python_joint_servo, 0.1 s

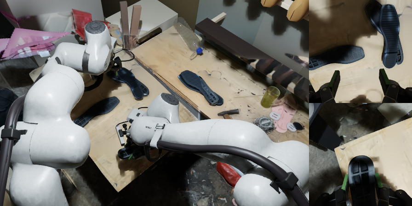R joints 16 24 30 -119 32 141 -96, 368 185 121, -30 43 -85, 88 47 -7, 47. L joints 12 24 -12 -99 10 128 -38, 681 326 195, 9 5 -99, 57 -82 1, 72. Camera -4 43 1206, 49 5 -87, 10 -99 0
right.servo_j([0.282, 0.422, 0.519, -2.072, 0.550, 2.453, -1.682])
right.gripper.move(0.047)
left.servo_j([0.207, 0.422, -0.216, -1.736, 0.177, 2.234, -0.663])
left.gripper.move(0.072)

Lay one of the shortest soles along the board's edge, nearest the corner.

right.servo_j([0.308, 0.459, 0.550, -2.074, 0.545, 2.465, -1.752])
right.gripper.move(0.007)
left.servo_j([0.147, 0.519, -0.212, -1.611, 0.204, 2.156, -0.717])
